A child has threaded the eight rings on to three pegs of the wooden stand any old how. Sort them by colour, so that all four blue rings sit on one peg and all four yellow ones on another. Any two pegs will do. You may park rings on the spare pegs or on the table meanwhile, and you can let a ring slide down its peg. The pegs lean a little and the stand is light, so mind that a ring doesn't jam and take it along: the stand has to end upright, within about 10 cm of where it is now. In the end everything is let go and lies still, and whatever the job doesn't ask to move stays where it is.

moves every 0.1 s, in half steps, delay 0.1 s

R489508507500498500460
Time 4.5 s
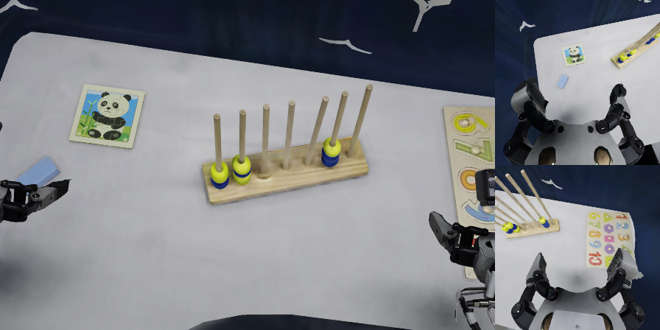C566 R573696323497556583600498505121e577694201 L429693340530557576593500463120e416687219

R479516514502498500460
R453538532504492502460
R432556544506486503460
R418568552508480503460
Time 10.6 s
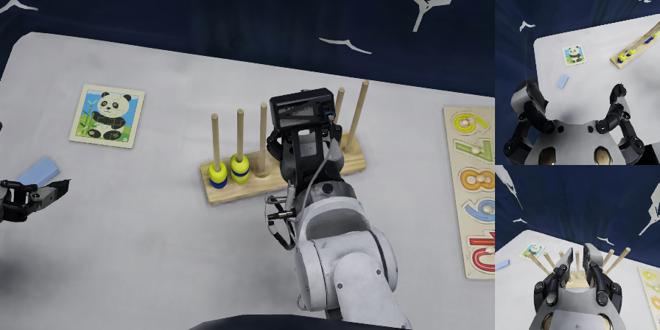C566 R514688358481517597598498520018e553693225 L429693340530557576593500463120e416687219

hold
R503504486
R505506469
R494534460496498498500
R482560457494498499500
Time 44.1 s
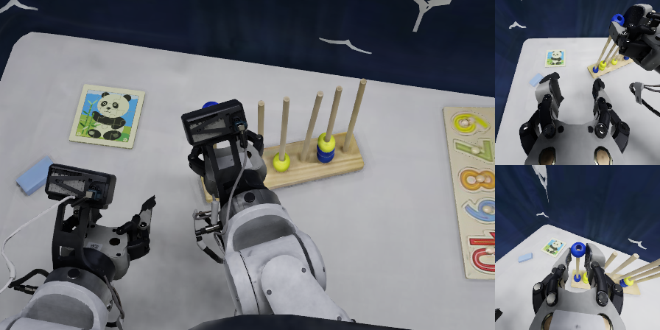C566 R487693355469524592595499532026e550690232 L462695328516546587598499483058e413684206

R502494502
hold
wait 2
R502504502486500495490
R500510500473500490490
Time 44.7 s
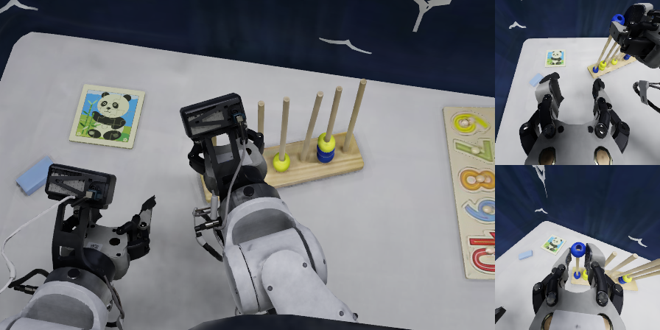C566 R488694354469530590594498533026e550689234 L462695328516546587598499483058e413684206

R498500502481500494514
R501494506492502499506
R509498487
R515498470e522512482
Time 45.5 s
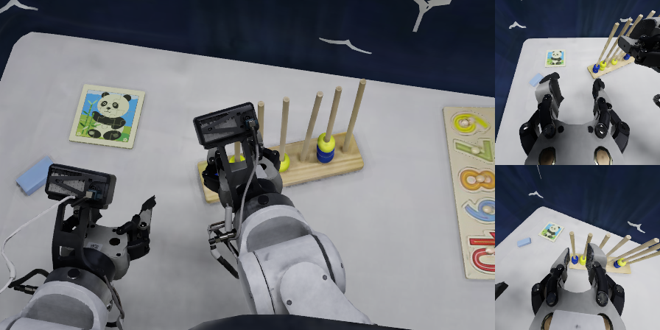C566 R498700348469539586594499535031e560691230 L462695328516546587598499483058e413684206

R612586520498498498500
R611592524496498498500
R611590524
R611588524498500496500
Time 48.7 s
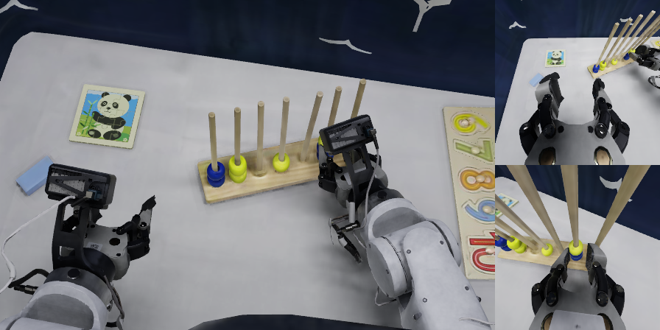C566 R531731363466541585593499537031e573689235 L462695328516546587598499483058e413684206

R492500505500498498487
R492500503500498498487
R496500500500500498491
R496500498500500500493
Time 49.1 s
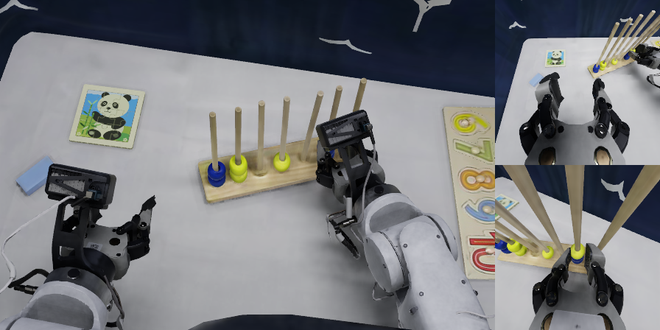C566 R531731363466542585593498538026e572688236 L462695328516546587598499483058e413684206

R496500498498500500493
R494500499500500500493
R494500499
R494500499
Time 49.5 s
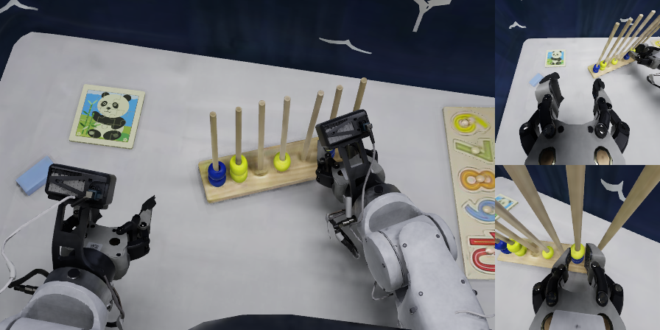C566 R531731364467541585593498537026e572688236 L462695328516546587598499483058e413684206

R496502498
R496502498
R496502498
R496502498
R496502498
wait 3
R500488500
R500474502
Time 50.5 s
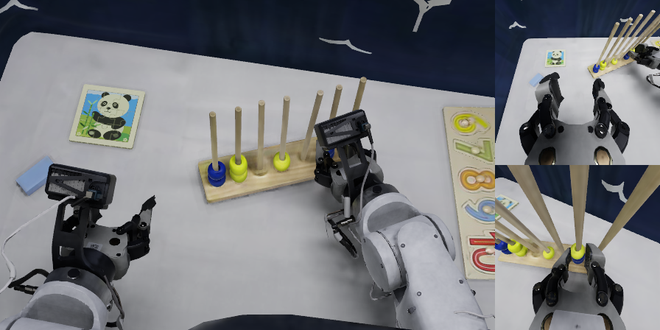C566 R530730363466542584593498538026e572688236 L462695328516546587598499483058e413684206

R503438506
R505412508
R505390510
R505382510
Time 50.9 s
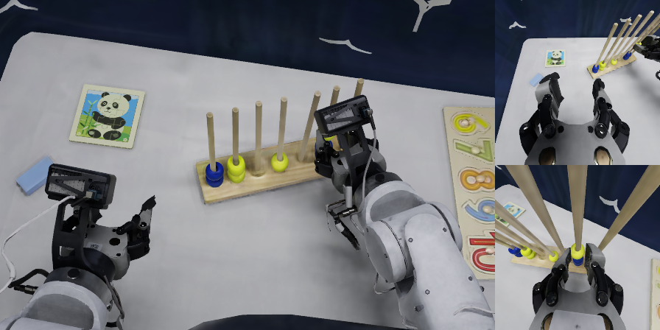C566 R529717363466543584592499538026e573688237 L462695328516546587598499483058e413684206

R507376511
R507376511
R505386512
R505394510
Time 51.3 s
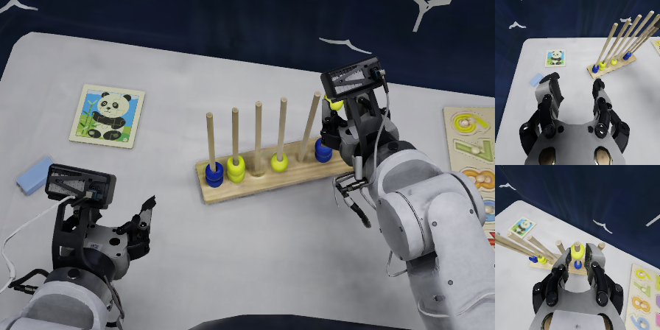C566 R529693365466543584593498538026e574686240 L462695328516546587598499483058e413684206

R492420503
R480438498506502501490
R449464487512504505490
R422480477517506507490
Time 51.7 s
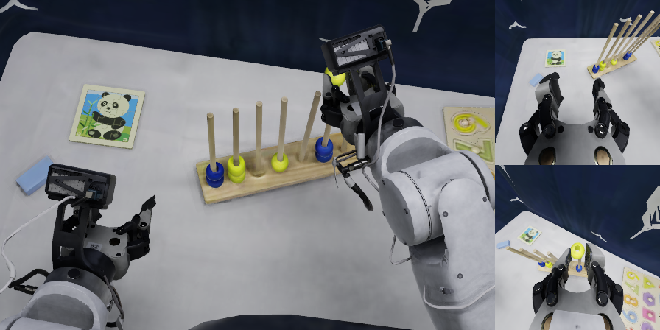C566 R524682364469536588594498534026e570686241 L462695328516546587598499483058e413684206

R399498467519506506490
R394502465521506508490
R400506465519506508490
R409508468515506507490
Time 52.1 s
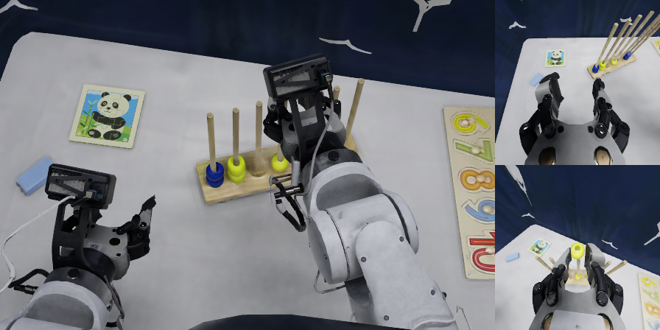C566 R507682359472523593596498529026e563689236 L462695328516546587598499483058e413684206

R434522478511504505490
R454534484506500503490
R483538493
R494530497e489504487
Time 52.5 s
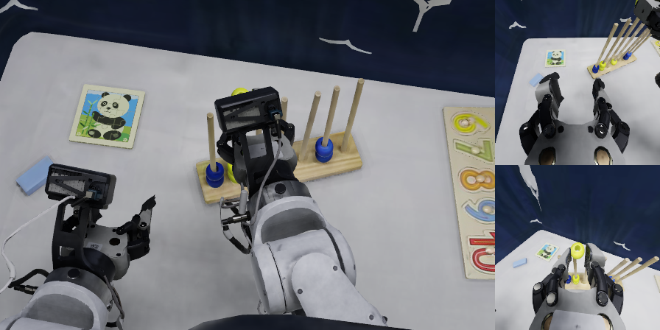C566 R497687356473517595596499528026e556691232 L462695328516546587598499483058e413684206

R500514500e491502493
R504506502
R506498503
R506498501
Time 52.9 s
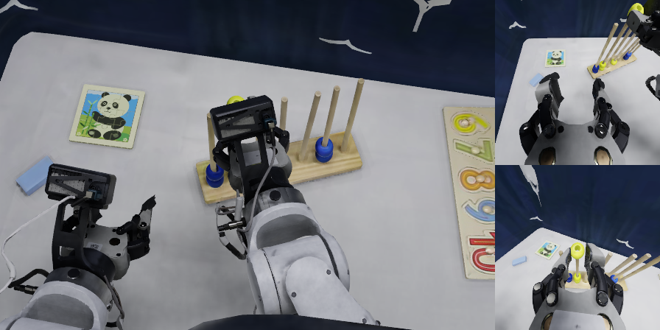C566 R496689356473517595596499528026e555691231 L462695328516546587598499483058e413684206

R504498502
R504500502
R504500502
R504498502
R504498502
R504498502
R504500502
R504500502
R504500502
R500500500
R498500498
R496502498
R496506500
R496508504
R497508506
R497506506
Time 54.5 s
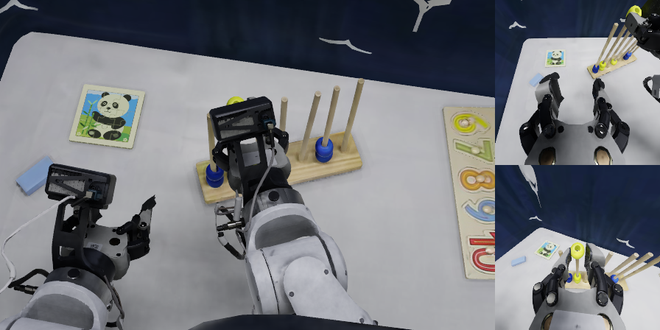C566 R496690356473517595596498528026e555691231 L462695328516546587598499483058e413684206

R497504508
R498506504490500497490
R502508500481502494490
R500500500488502497490
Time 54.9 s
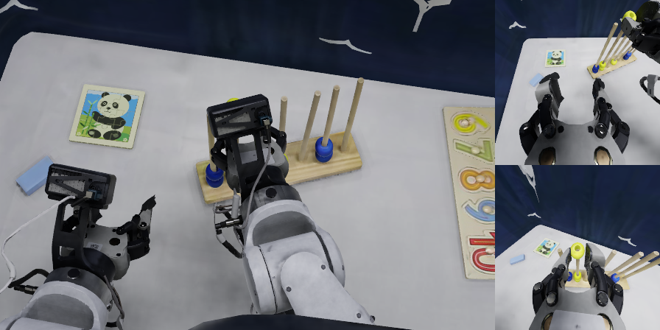C566 R495692356474525593596498527026e554690233 L462695328516546587598499483058e413684206

R500496500
hold
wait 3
R500504502488500495490
R500510502473498492490
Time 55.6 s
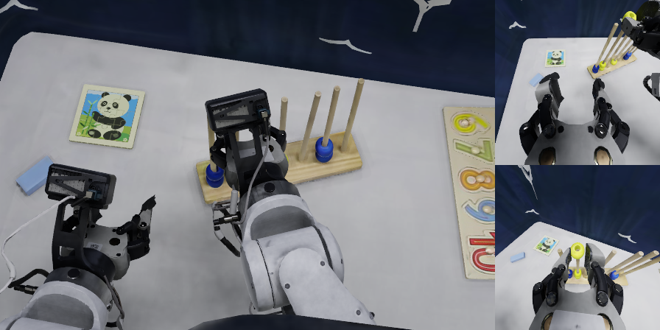C566 R495693356475530592596498527026e553690234 L462695328516546587598499483058e413684206

R498500502479500494514
R500494504492500499507
R503496486
R509500469
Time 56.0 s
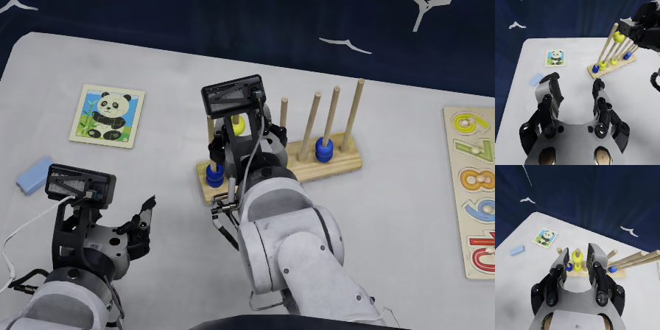C566 R496693355475539589596499528032e554689235 L462695328516546587598499483058e413684206

R525518462
R537536461
R560566480498496498500
R576586501498492498500
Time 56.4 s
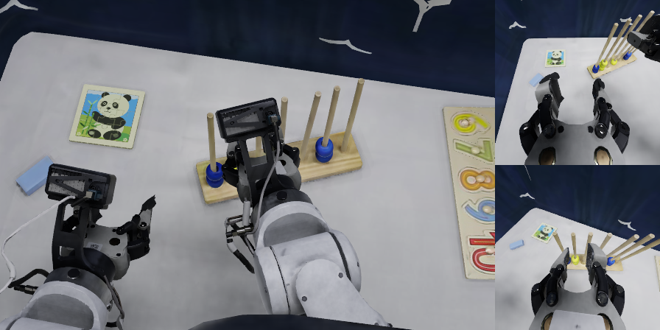C566 R501698349473539588595499530032e559691230 L462695328516546587598499483058e413684206

R594602516496494498500
R592606518496494498500
R592604518496494498500
R590602518496494498500
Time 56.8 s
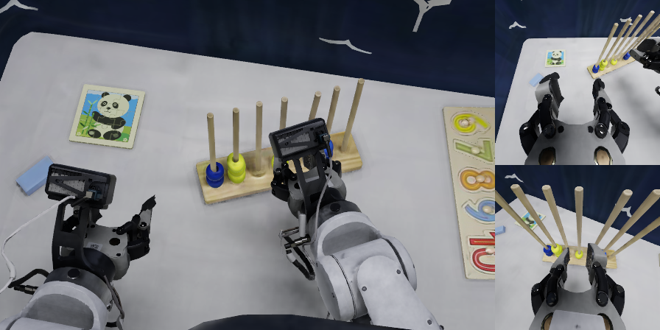C566 R520720353467540585593499537032e570692227 L462695328516546587598499483058e413684206

R580588517496496498500
R570572516498498498500
R545544512
R533530507
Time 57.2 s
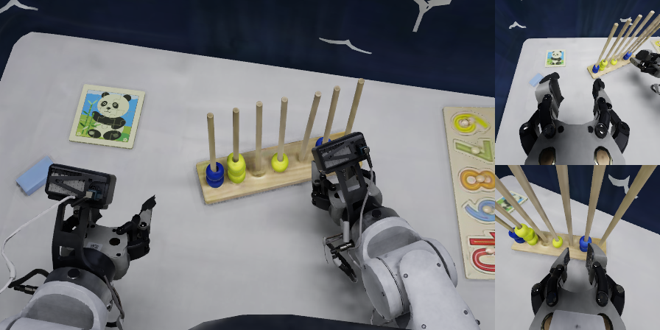C566 R531732355466542584592499538032e574691228 L462695328516546587598499483058e413684206

R514512505
R508506503
R502500504
hold
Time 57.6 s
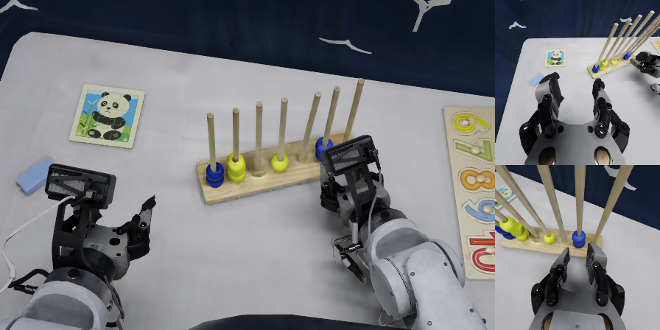C566 R532734355466542584592499538032e575691229 L462695328516546587598499483058e413684206

hold
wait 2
R499502508
R495504514
R492506521
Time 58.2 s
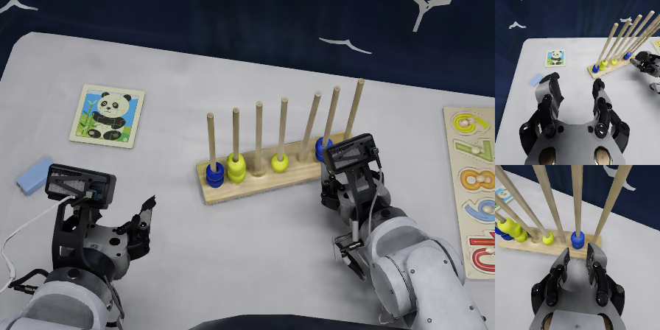C566 R532734357466542584593499538032e574690231 L462695328516546587598499483058e413684206

R488508523
R486508523
R486504523
R490502519
